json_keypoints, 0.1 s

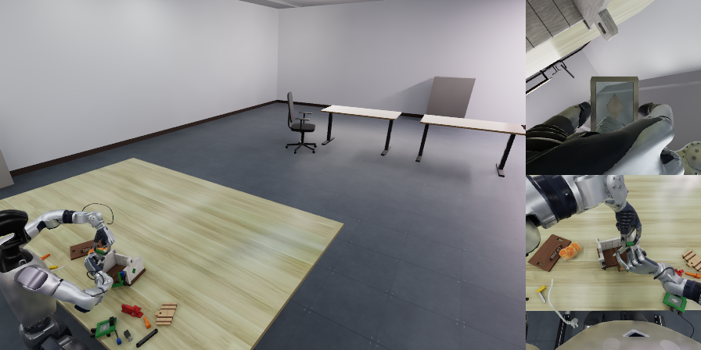R 269 -7 198, 79 62 -3, -51 67 53, 43, tips -2 68 136, 0 125 134, -11 81 87, -26 81 86, -39 85 77. L 278 -16 224, -68 5 -73, 51 -69 -52, 37, tips 1 73 135, 0 125 135, 12 82 88, 27 82 88, 40 85 79. Camera -206 -1270 1109, 76 50 -41, 55 -84 0
{"right": {"points": [174.5, -81.6, 201.3, 284.8, -28.6, 180.9, 252.9, 13.7, 214.4], "thumb": [-1.7, 67.9, 136.3], "index": [0.0, 124.6, 133.7], "middle": [-11.5, 80.7, 86.5], "ring": [-26.4, 81.3, 85.7], "little": [-39.3, 84.9, 76.8]}, "left": {"points": [359.8, -22.2, 311.5, 292.8, -36.0, 208.8, 263.6, 3.6, 238.6], "thumb": [0.8, 72.5, 135.0], "index": [0.0, 124.5, 135.0], "middle": [11.7, 81.7, 87.9], "ring": [26.8, 82.0, 88.1], "little": [40.1, 85.5, 79.3]}}

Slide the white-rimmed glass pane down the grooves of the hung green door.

{"right": {"points": [174.5, -81.6, 201.3, 286.3, -30.6, 179.4, 251.4, 15.6, 216.0], "thumb": [-1.7, 67.6, 136.4]}, "left": {"points": [359.8, -22.2, 311.5, 283.3, -23.0, 218.5, 273.1, -9.3, 228.9], "thumb": [0.7, 72.3, 135.0]}}
